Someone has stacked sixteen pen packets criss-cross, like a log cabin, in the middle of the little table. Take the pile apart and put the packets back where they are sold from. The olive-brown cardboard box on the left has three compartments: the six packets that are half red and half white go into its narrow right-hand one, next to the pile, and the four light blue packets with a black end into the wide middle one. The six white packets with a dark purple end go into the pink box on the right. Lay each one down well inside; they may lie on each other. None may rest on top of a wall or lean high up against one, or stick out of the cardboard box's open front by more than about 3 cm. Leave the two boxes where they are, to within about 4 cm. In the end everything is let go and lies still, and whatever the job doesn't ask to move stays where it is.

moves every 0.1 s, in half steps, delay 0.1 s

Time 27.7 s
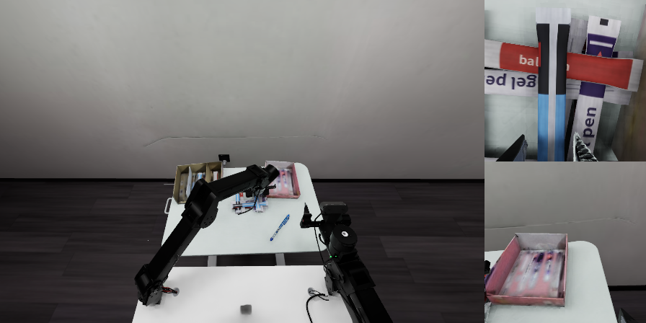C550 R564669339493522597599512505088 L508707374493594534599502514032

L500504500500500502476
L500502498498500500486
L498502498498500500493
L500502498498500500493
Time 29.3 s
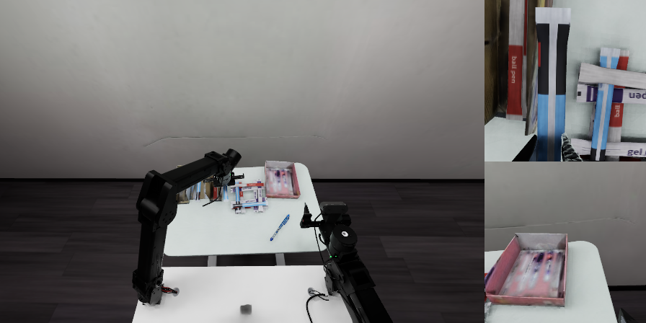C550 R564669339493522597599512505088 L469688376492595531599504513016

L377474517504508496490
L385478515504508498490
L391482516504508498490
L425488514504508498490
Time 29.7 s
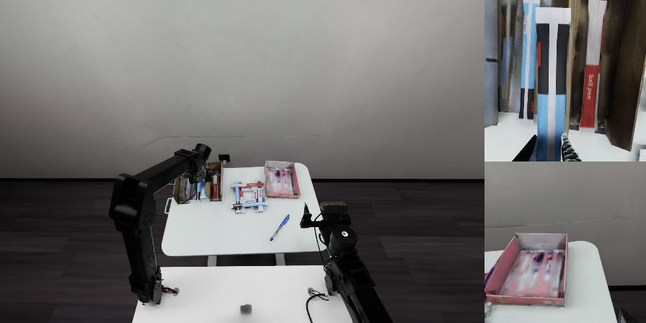C550 R564669339493522597599512505088 L444684377493595531599503512016

L451490511504506498490
L484492507504506498490
L498492506504504496490
L504490506506502498490
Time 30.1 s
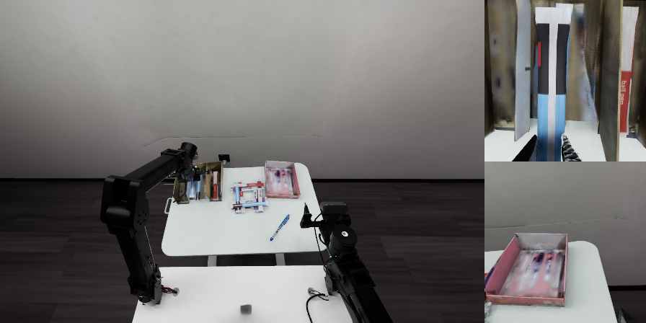C550 R564669339493522597599512505088 L435684378494595531599503510017

L504490508506502498490
L502490508
L502492506
L502494504
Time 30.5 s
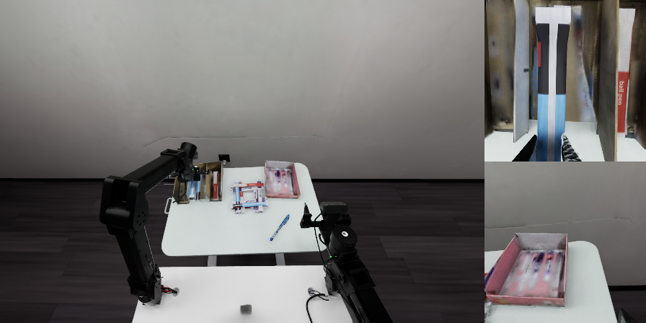C550 R564669339493522597599512505088 L435683378495595532600502510017

L502498502
L502498502
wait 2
L500514506496500498490
L497528512492500498490
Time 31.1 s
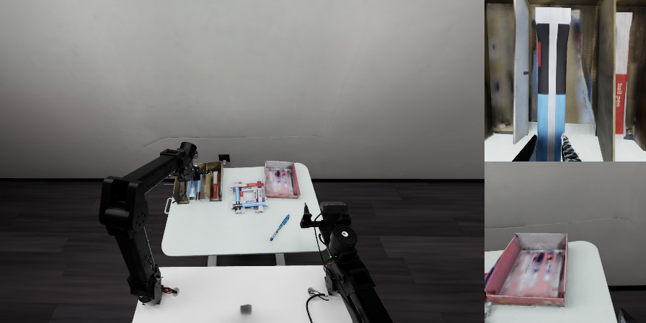C550 R564669339493522597599512505088 L436683379495594533600502509016

L494566526486500497490
L490596535480500497490
L492598538480502495490
L492586534482502495490
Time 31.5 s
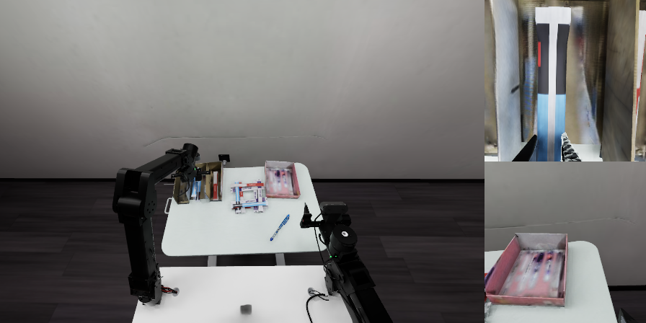C550 R564669339493522597599512505088 L435695385497597525600500509016

L497558522486502497490
L498542508488500497490
L498524498492500500490
L500516496
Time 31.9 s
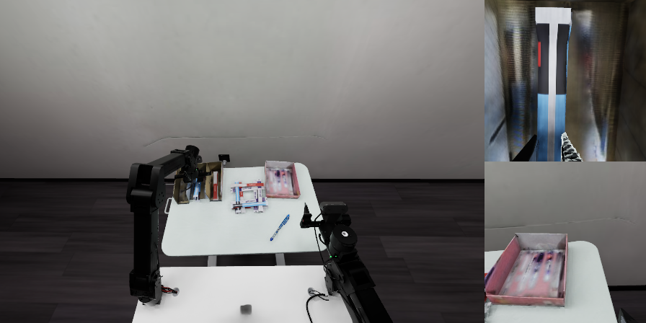C550 R564669339493522597599512505088 L434705389500598518600499508016

L498512496498500500514
L498510496498500500505
L498508496
L498508496
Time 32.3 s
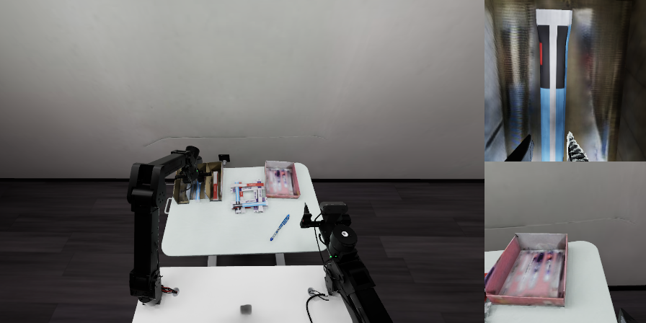C550 R564669339493522597599512505088 L434706389500598518600499508023

L498490496
L498472496498502500500
L504432496506518502500
L512394499514534503500
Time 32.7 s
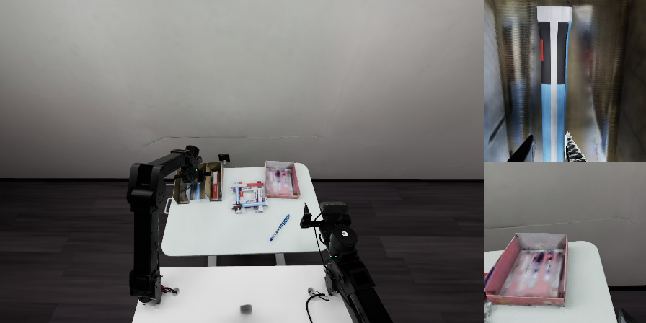C550 R564669339493522597599512505088 L434702388500598518600499505021

L540394498518558499512
L567416492518576499512
L595454490514586497508
L609476488512588497500
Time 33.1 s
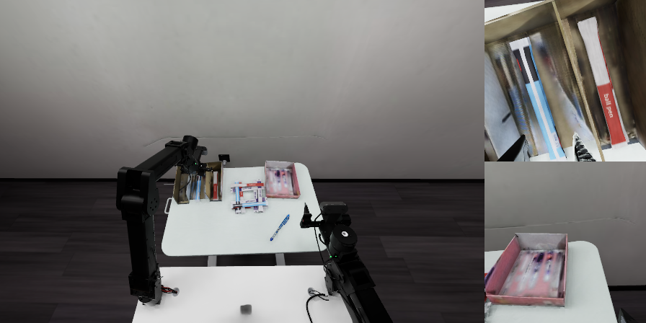C550 R564669339493522597599512505088 L442686389509596528596500471032

L623500491510588495500
L632512496510588493500
L639532494506586492500
L641542492504584492500
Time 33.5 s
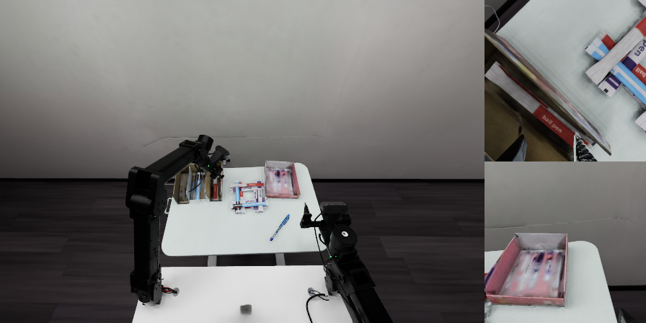C550 R564669339493522597599512505088 L465685387527593524566500425033

L637552490502582494500
L633558488500582494500
L607562492498570496500
L585562493498558498500
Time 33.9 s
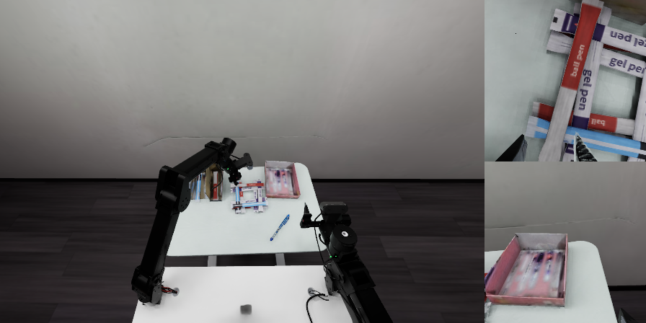C550 R564669339493522597599512505088 L493697388541591507515501401033

L543558492496532500500
L513556489496514500500
L500536492
L502522498
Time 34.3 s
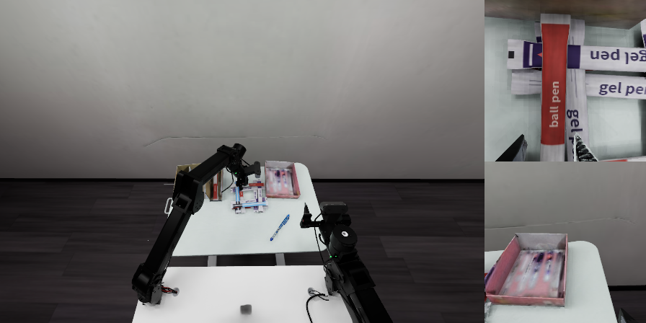C550 R564669339493522597599512505088 L497707387541591501502500400033

L504508500
L504504498
L504504496
L504504496
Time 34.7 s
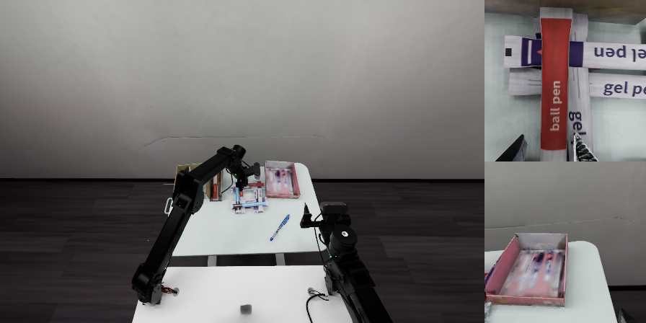C550 R564669339493522597599512505088 L497708387541591501502501400033

L504502496
L502502498
hold
hold
hold
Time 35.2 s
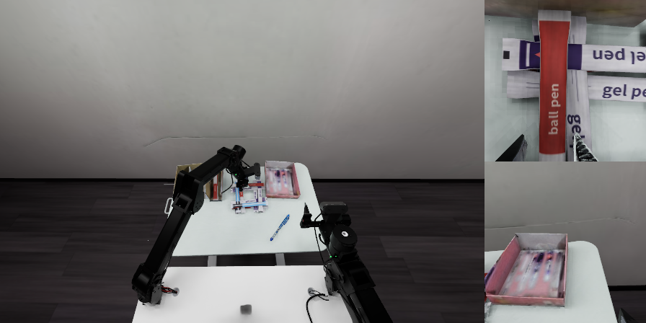C550 R564669339493522597599512505088 L498708387542591501501500400033

hold
hold
L500500498498500500475
L500502498498500500475
L500502498500500500486
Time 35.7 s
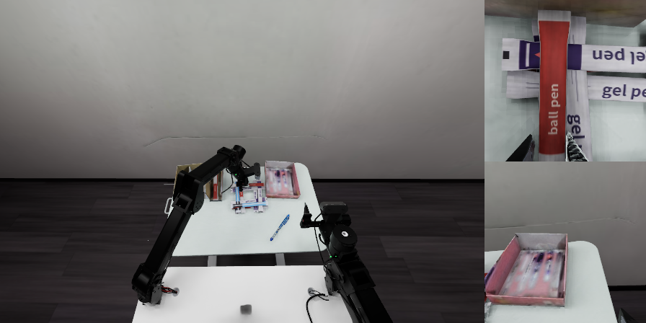C550 R564669339493522597599512505088 L498708387542591500501500400020

L500500500500500500493
L500500500500500500493
L498500500500500502492
L498490498500494500490
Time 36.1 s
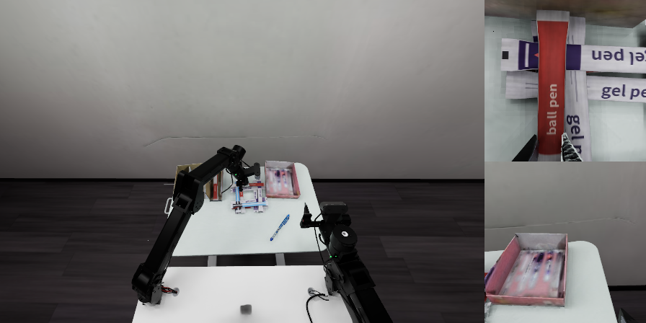C550 R564669339493522597599512505088 L498708387542591500501499400017

L496480498500488500490
L490472497502462502490
L486466499504438500490
L482458507506420498490
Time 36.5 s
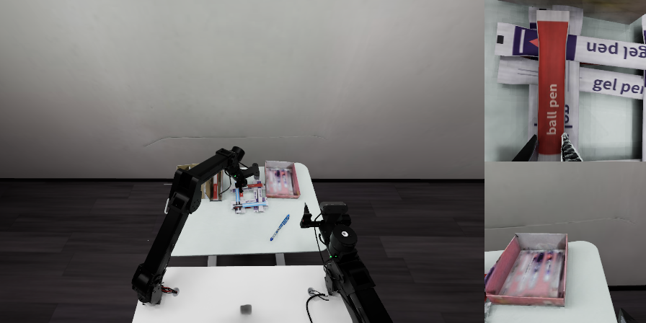C550 R564669339493522597599512505088 L495707384540592503515497401017

L475456511508414496490
L459458512506410498490
L451460509506410498490
L439456508506410498490
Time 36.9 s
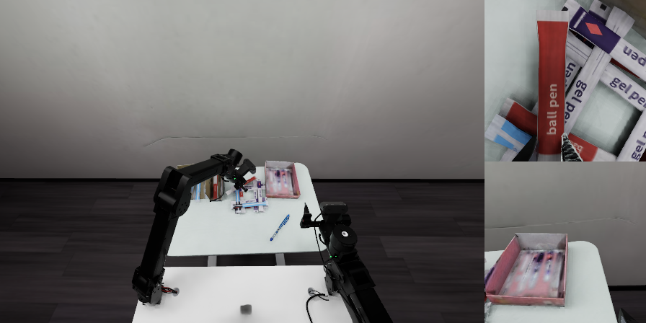C550 R564669339493522597599512505088 L489701383531592524562500421017

L432454506506410498490
L416452505506408498490
L402450504506408498490
L396452504504418500490
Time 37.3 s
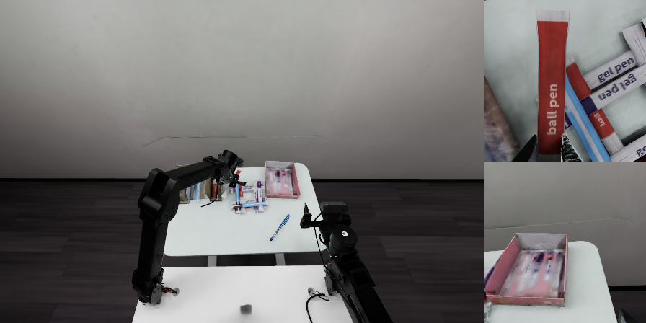C550 R564669339493522597599512505088 L475693382511592539596501471017

L394456500504428500490
L418468499502448502490
L444476499502466502490
L474486500502484502490
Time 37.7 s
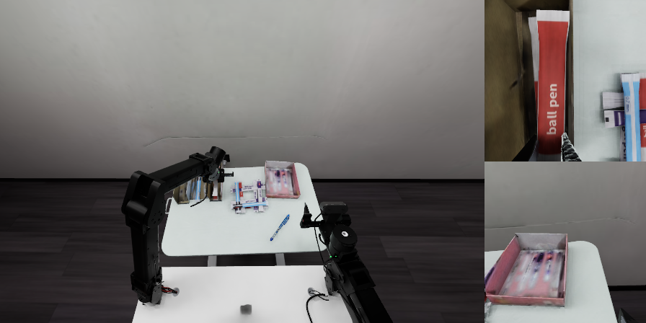C550 R564669339493522597599512505088 L460687381497592540600502504017

L488488503504492502490
L494492504504496502490
L494492504
L494492504
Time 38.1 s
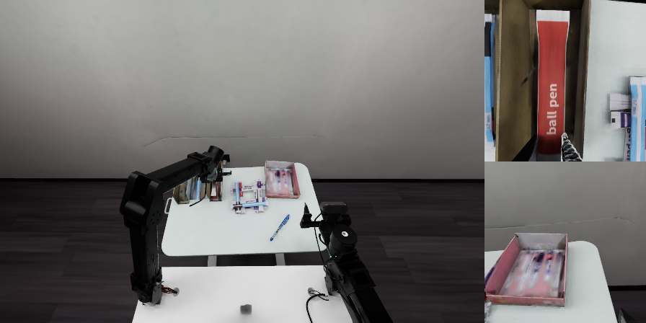C550 R564669339493522597599512505088 L459687381496592540600502506017

L494492506
L496494504
L498496504
L500496504
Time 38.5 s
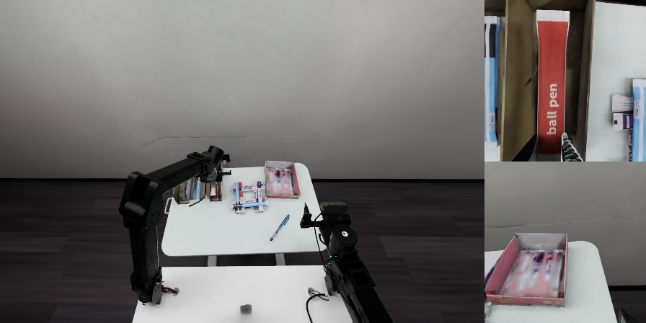C550 R564669339493522597599512505088 L458686381495591540600503507017

L500498502
hold
L500508506494500500490
L498520508488500501490
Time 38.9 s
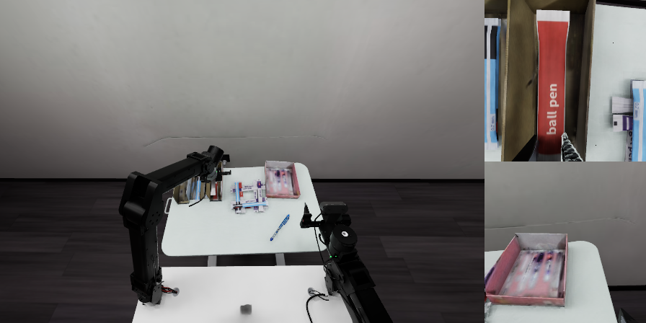C550 R564669339493522597599512505088 L458685382495591541600502508017

L495550520474500500490
L492576528462500502490
L492578528458500504490
L493568518458502504490
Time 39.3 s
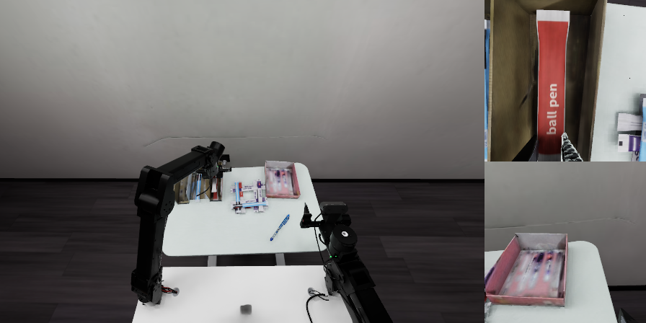C550 R564669339493522597599512505088 L457694389493596528599504509017

L498548502468502502490
L498536492476502501490
L499524488486502499490
L501518490492502500490
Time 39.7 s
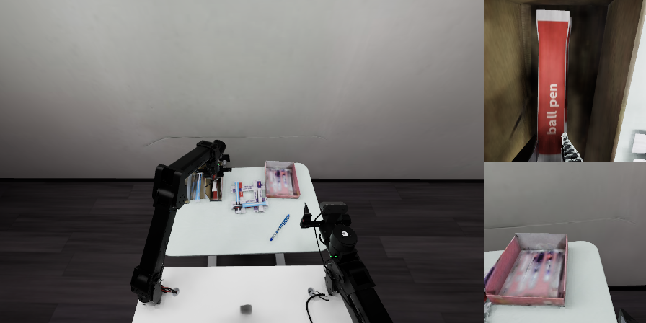C550 R564669339493522597599512505088 L457701392492599513599507509017

L498514492494502500514
L500512492496502500505
L500510494
L500508494
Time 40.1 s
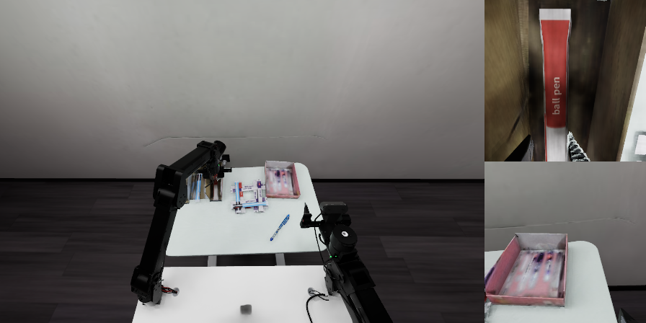C550 R564669339493522597599512505088 L457703391492599512599507508022

L500488494498504498500
L502470494
L521442481506526496500
L538420468514548495500
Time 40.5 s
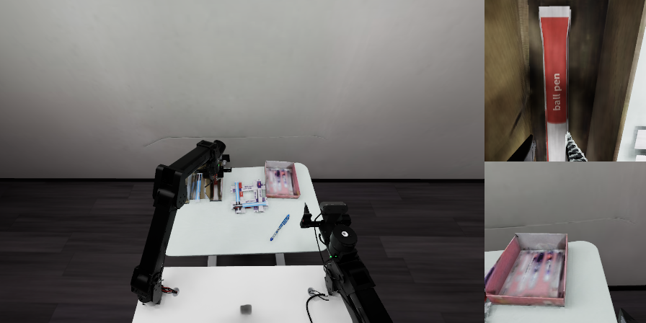C550 R564669339493522597599512505088 L457700391492599512600507505022

L571432454519570491512
L589458447517582491512
L598492438513588491507
L600508436511590489500
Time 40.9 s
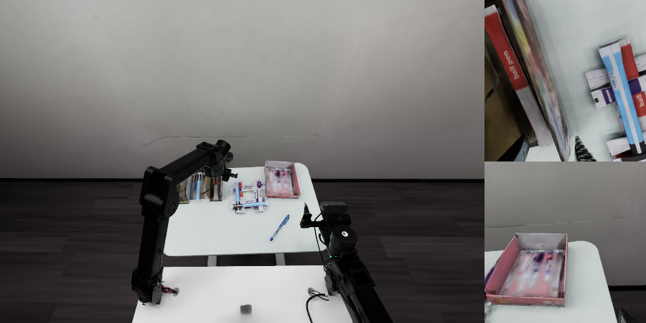C550 R564669339493522597599512505088 L471689379506597522591504458032

L600520438509590488500
L600528438507592488500
L598538438505592488500
L594542437503592488500
